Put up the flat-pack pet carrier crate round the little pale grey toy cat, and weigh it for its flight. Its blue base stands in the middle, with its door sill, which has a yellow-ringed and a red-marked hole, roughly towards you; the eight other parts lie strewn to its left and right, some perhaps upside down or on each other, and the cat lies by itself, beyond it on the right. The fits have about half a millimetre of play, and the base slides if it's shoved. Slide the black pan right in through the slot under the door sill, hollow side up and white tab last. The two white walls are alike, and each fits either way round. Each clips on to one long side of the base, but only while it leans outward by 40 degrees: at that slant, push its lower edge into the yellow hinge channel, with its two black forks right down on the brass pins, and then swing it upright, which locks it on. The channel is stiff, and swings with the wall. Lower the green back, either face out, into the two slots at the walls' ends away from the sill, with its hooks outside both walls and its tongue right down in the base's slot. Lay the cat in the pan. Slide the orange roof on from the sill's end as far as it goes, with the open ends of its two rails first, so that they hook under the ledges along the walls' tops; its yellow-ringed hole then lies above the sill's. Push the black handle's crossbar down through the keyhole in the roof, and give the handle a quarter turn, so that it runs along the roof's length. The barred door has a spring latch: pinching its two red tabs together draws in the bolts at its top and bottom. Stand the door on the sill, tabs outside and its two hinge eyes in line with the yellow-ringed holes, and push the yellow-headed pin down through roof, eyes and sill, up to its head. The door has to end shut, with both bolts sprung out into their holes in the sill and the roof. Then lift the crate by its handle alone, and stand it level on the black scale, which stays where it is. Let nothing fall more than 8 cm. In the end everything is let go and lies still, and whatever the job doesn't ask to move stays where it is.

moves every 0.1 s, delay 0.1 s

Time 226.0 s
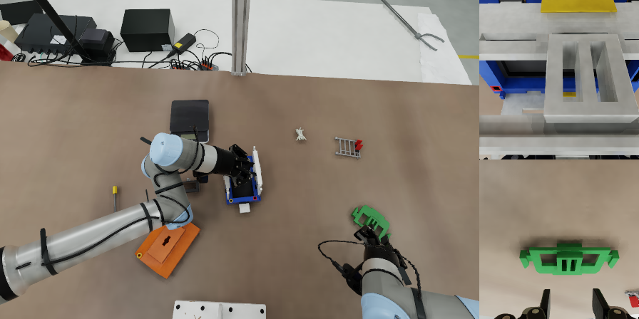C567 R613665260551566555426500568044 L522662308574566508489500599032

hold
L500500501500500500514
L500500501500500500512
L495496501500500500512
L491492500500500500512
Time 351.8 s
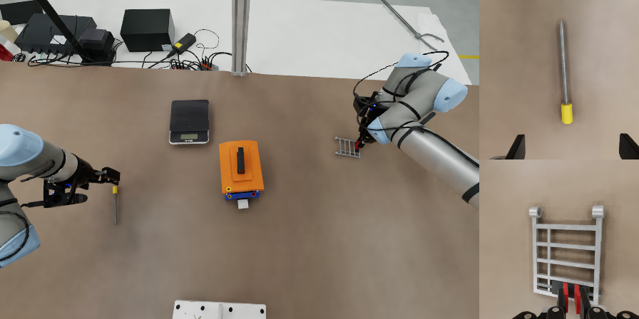C567 R625679342492592463513538592014 L400666295499600504401500483088

R498501500500500500489
R498501500500500500489
R499501500500500500489
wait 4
R499495499
R499489499
R499486499
R500481499
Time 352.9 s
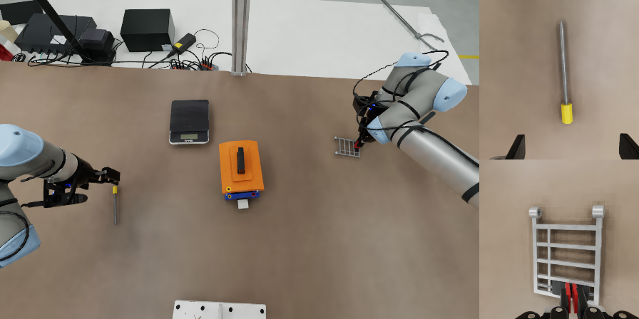C567 R624678342492592463513538592011 L400666295499600504401500483088

R502478500
R502480500
R502485500
R502490500
R502494500
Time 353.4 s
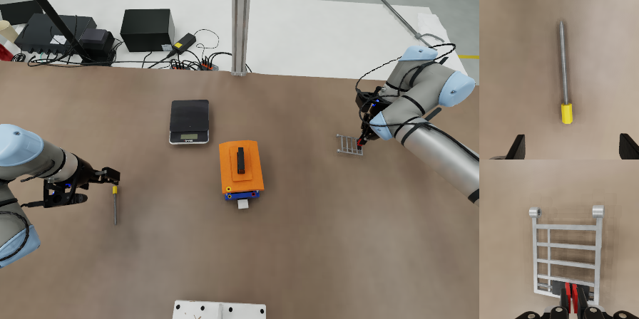C567 R624673341492592463513538592011 L400666295499600504401500483088

R502496500
R502498500
hold
hold
hold
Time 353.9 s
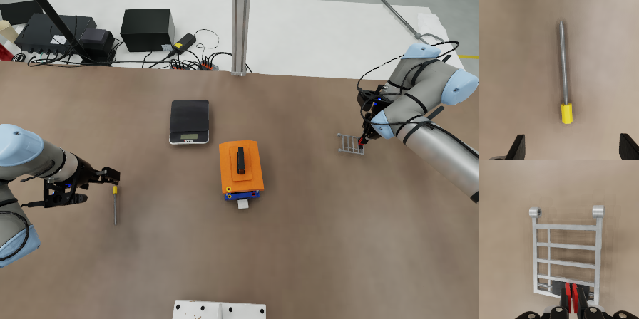C567 R625671341492592463513538592011 L400666295499600504401500483088

hold
R500501500501499499490
R498501501503496497490
R494500502506492494490
R487498504510487491490
R480495506516483488490
R473488510521479485490
R464479514527477483490
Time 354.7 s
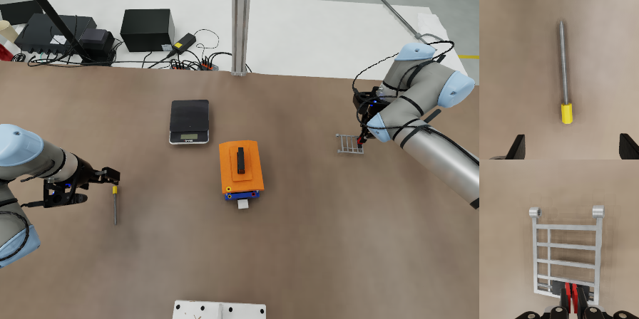C567 R623671343502595470506530595011 L400666295499600504401500483088

R455466518533476483490
R445450520539476484490
R435433519544477487490
R428415516548478490490
R423398510550481494490
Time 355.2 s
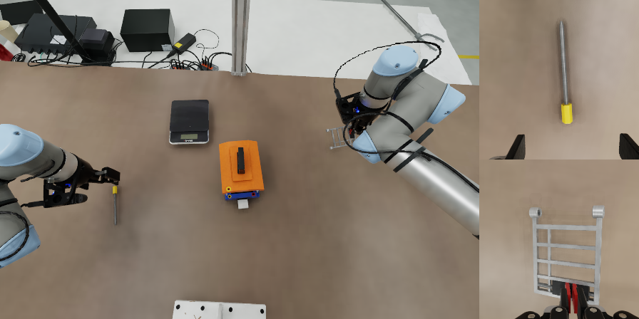C567 R610660348522597508484496599011 L400666295499600504401500483088

R439416505539486497490
R439406498538489501490
R442398491538491504490
R443387485539492506490
R456409486531494506490
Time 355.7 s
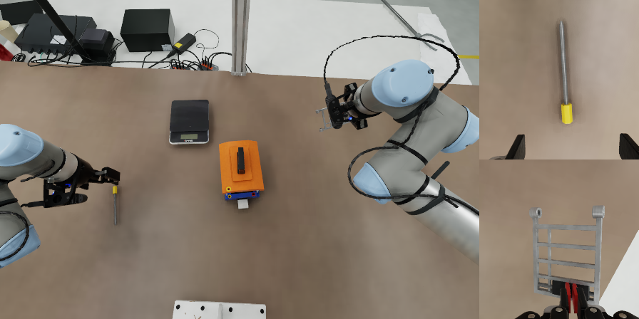C567 R590632350521583552469455584011 L400666295499600504401500483088

R461409482529495507490
R467415480526496508490
R472421479523497508490
R479436482518498507490
R486456487512499505490
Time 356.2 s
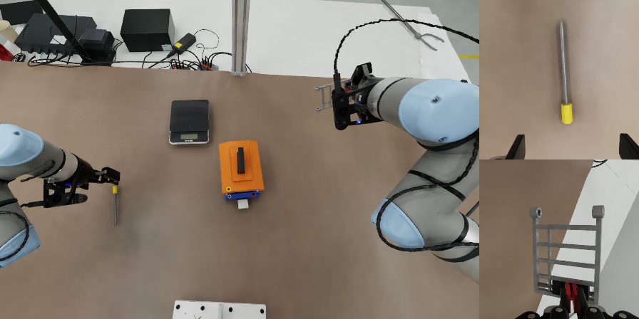C567 R579604345512564576469430564011 L400666295499600504401500483088

R491474491507499503490
R495487495503500502490
R496494497
R497498498
R498500499
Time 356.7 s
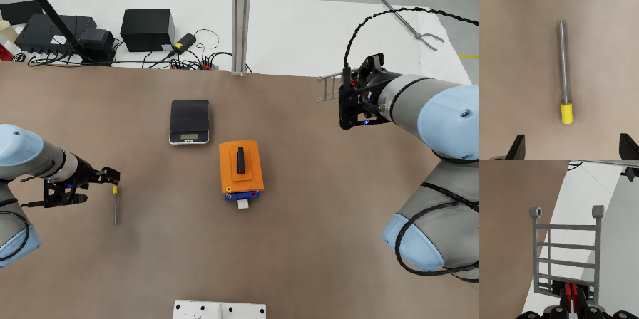C567 R577595342510558581471424558011 L400666295499600504401500483088

R498500499
R498500499
R498500499
R498500499
R498501499
R498501499
R498501499
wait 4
R497502499501500500490
R489508494502500500490
R477517487504499501490
R462527476507499502490
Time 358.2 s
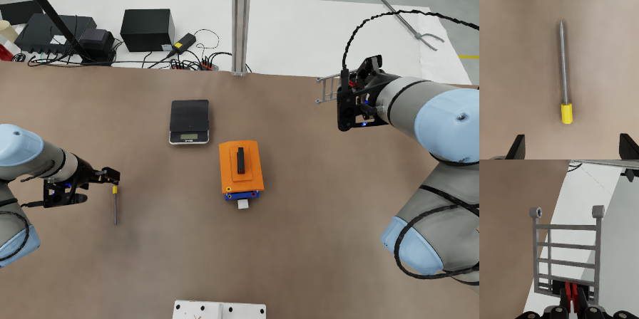C567 R575596341509558581472424558011 L400666295499600504401500483088

R449536464509498503490
R437544450512498504490
R428547435513498506490
R423547420515497509490
R421544407516497511490
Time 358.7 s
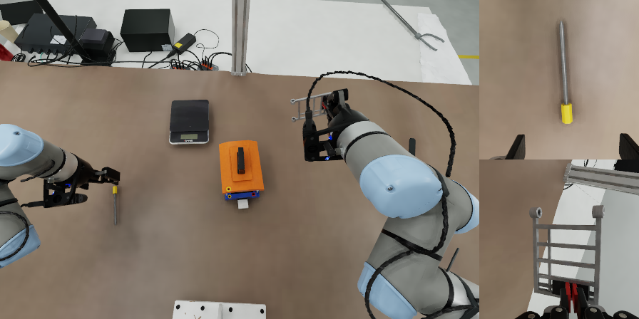C567 R559606330506550587474417549011 L400666295499600504401500483088

R440532425512498509490
R443527418512498511490
R447522412512497512490
R449518403512497514490
R453514399511497514490
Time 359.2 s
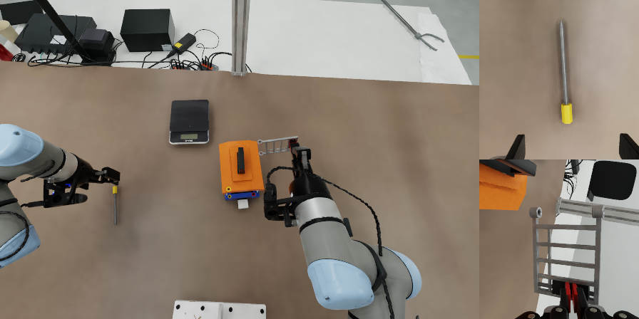C567 R539616304498537593482409537011 L400666295499600504401500483088

R461509404510498514490
R470505417508498512490
R480502437506499509490
R488501459504499506490
R494501477503499504490
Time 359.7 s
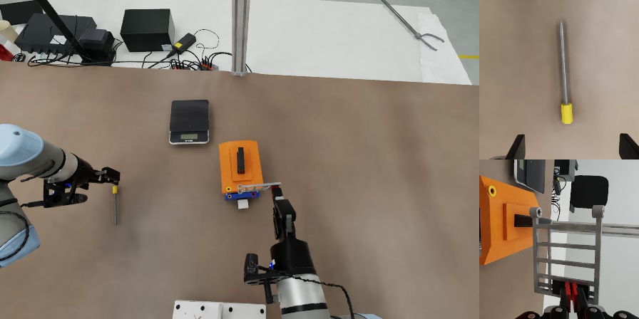C567 R527619278492528596494404527011 L400666295499600504401500483088

R497501488
R499501495
R500502498
hold
R501502500
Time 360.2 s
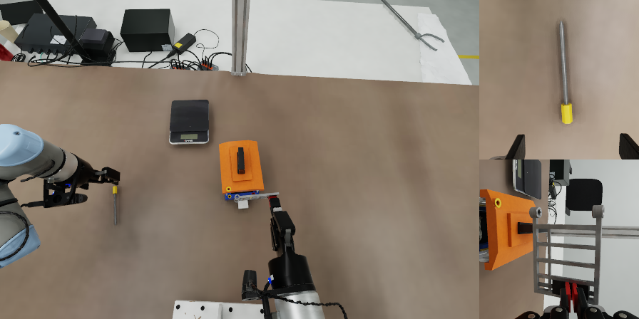C567 R526619273490525596497403525011 L400666295499600504401500483088

hold
hold
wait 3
R499506501
R495522503
R490546506
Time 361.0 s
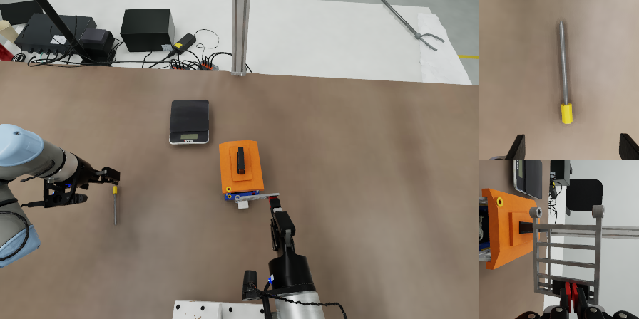C567 R526620273490525596496403525011 L400666295499600504401500483088

R485570510
R484589514
R486600517
R490600519
R495589519
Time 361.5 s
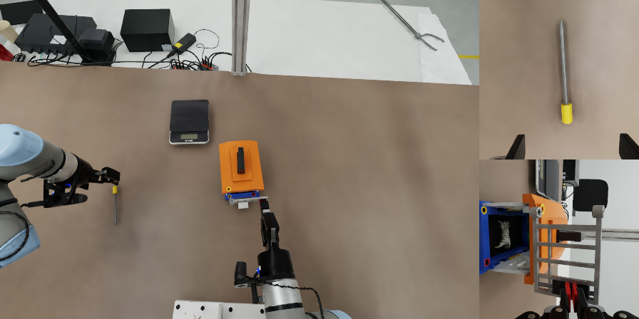C567 R523641276490525596496403525011 L400666295499600504401500483088

R498569516
R499545511
R499526507
R499513504
R499505502
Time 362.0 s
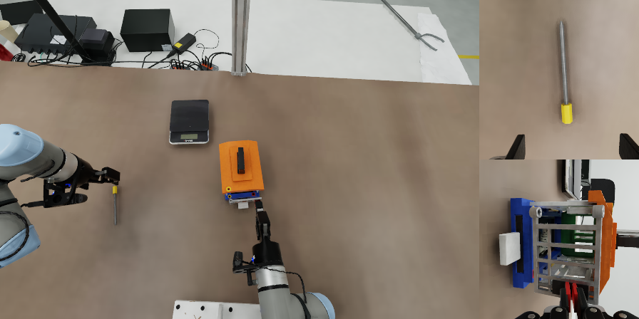C567 R522661280490525596496403525011 L400666295499600504401500483088

R498501502
R498500501
R498499501
R498499501
R498499501
R498499501
R498499500
R498499500
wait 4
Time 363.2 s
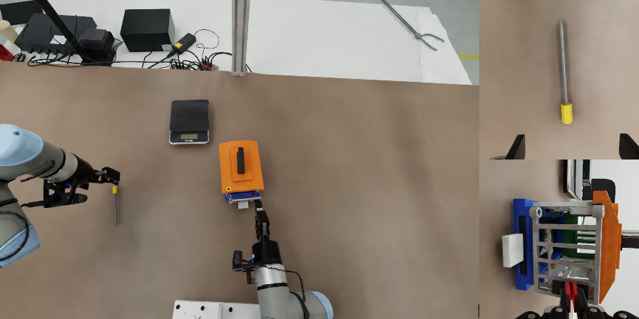C567 R522662281490525596497403525011 L400666295499600504401500483088

R499500501499501500490
R499501503
R498501504498501500490
R498501506
R498501507
R498500507
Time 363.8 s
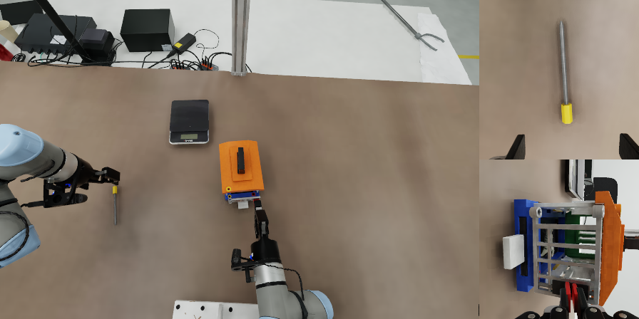C567 R521662282491526596497404526011 L400666295499600504401500483088

R499500508
R499500507
R500501506
R500501504
R501502502
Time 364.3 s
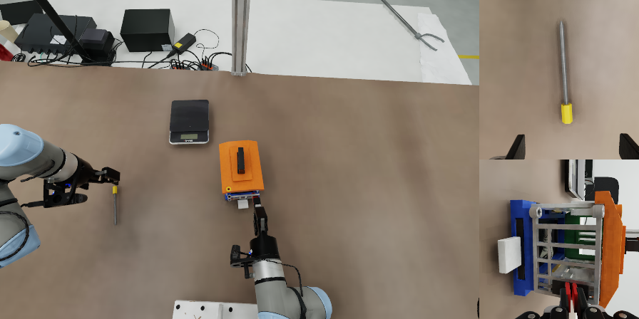C567 R521662284491527596497404527011 L400666295499600504401500483088

R501503501
R501503501
R501503501498500500490
R500502502496500500490
R500501502495500500490
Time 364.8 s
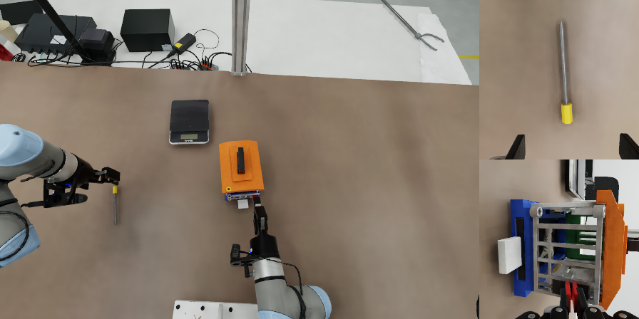C567 R521663284491527596497404527011 L400666295499600504401500483088

R501500503494500500490
R501500503494500500490
R501500503493499499490
R501500503495499499490
R501499503496500499490
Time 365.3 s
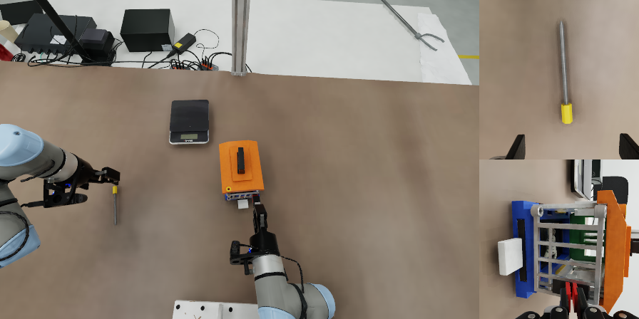C567 R520663285491533594497406533011 L400666295499600504401500483088

R501500503497500500490
R501500503
R501499504
R501499504498500500490
R501499503
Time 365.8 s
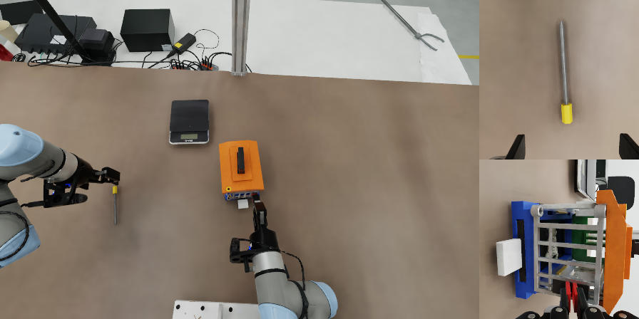C567 R520663286491536593497407536011 L400666295499600504401500483088

R501499502
hold
hold
hold
hold
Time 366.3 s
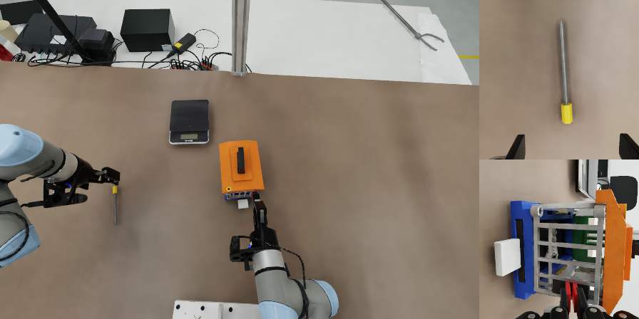C567 R520662286491537592497407537011 L400666295499600504401500483088

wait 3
R500500501
R501500502
R501500502
R501500503500499499490
R501501503
R501501502
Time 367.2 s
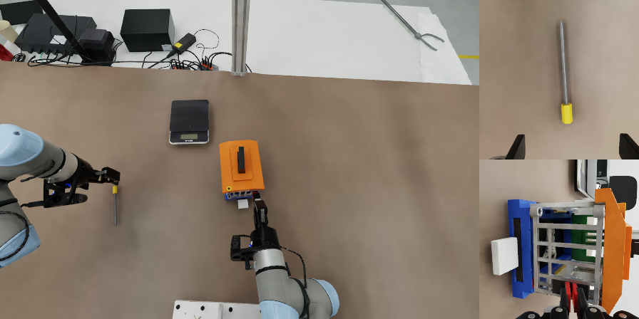C567 R521662287491537592497407537011 L400666295499600504401500483088

R501501503
R501501503
R500501503
R500501502
hold
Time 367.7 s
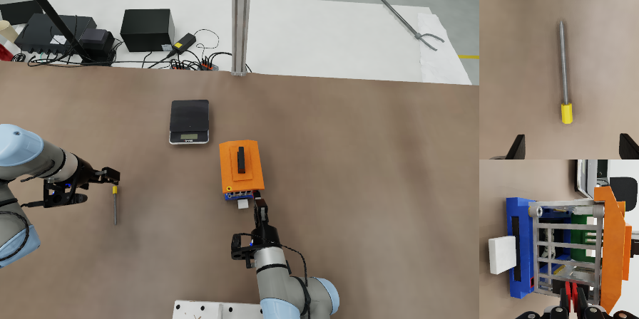C567 R521662288490537592496407537011 L400666295499600504401500483088

hold
hold
R500501500500500499525
R499500499500500499525
R500500499500500499525
R500500499500500499525
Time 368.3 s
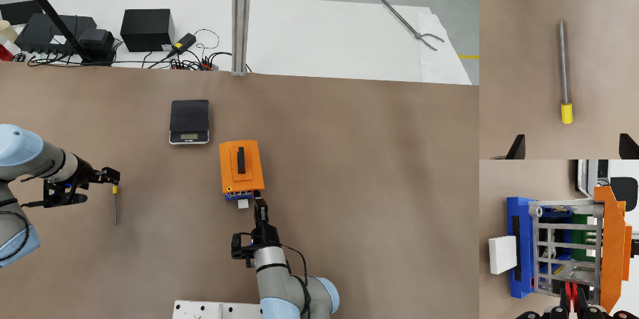C567 R521662288491537592495407537012 L400666295499600504401500483088

R500500499500500500523
R499500499500500500507
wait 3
R500496490
R502490475
R503487468
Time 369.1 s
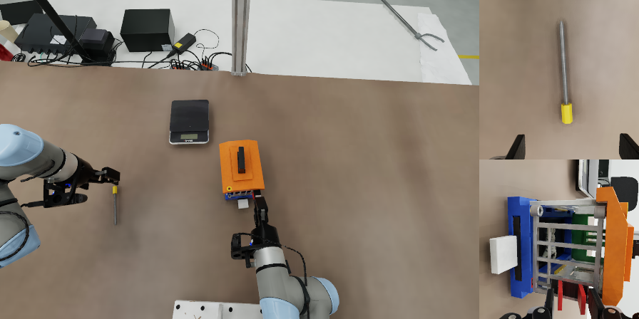C567 R521662287491537592495407537036 L400666295499600504401500483088

R504489472
R503492480
R502495488
R501498494
R501499497
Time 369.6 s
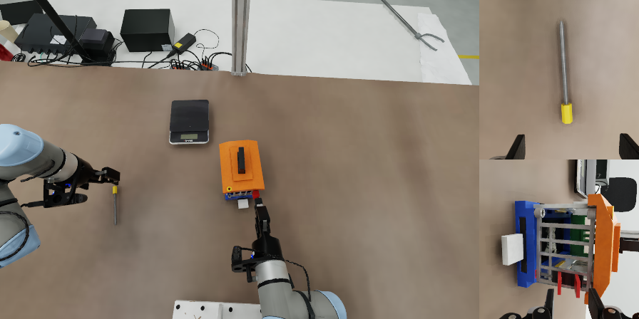C567 R522659281491537592495407537036 L400666295499600504401500483088

R501500498
hold
hold
L500506500500499500460
L500512500500497500460
L500518500500496500460
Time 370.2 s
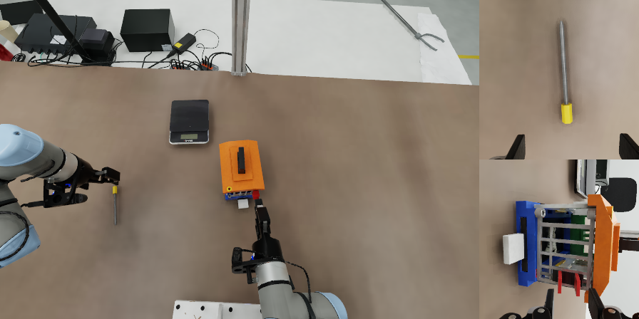C567 R522659280491537592495407537036 L400666295499600504401500483088

L501518500500496500490
L501520500500495500463
L501522500500495500478
L501523500500495500489
L501521499500495500489
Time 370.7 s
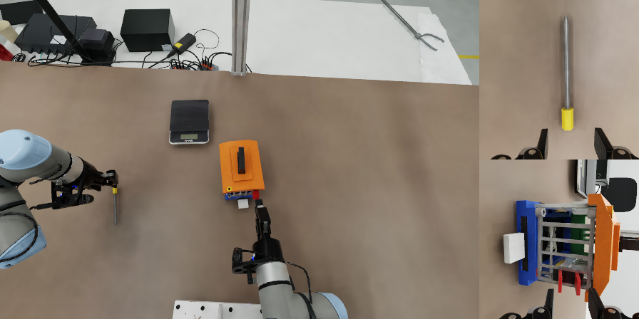C567 R522659280491537592495407537036 L400671295499600504402500478043

L501520499500497500500
L501518499
L501518500
L501517500
L501513500
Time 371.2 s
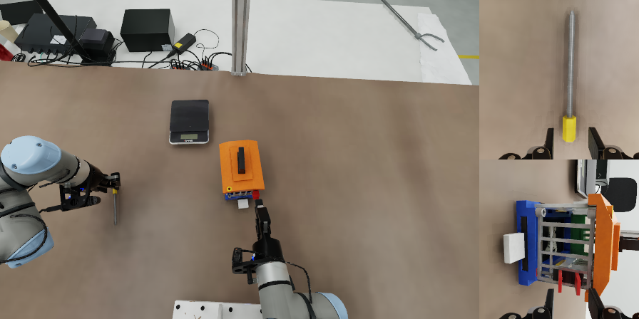C567 R522659280491537592495407537036 L400677295499600504403500475036

L501510500
L501508500
L500506499
L500505499
L500504499500500500464
